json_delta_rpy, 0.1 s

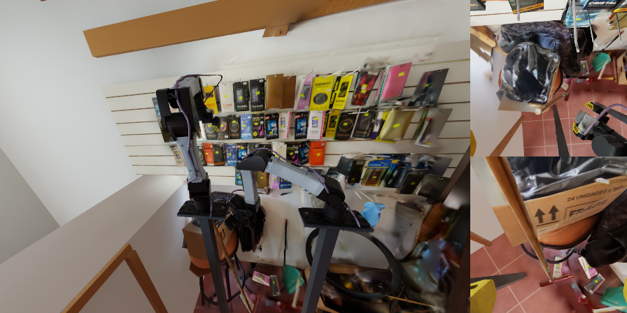R 170 168 27, 41 50 -77, 82 -56 7, 82. L 279 288 555, 45 -3 -89, -3 -100 1, 94. Camera -416 12 672, 91 18 -36, 16 -98 -7

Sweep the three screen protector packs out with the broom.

{"right": {"position": {"x": 1.7, "y": -14.0, "z": 5.8}, "rotation": {"roll": -0.2, "pitch": 0.2, "yaw": -1.2}, "grip": 0.88}, "left": {"position": {"x": -1.0, "y": 0.5, "z": -3.4}, "rotation": {"roll": -0.1, "pitch": 0.3, "yaw": -0.4}}}
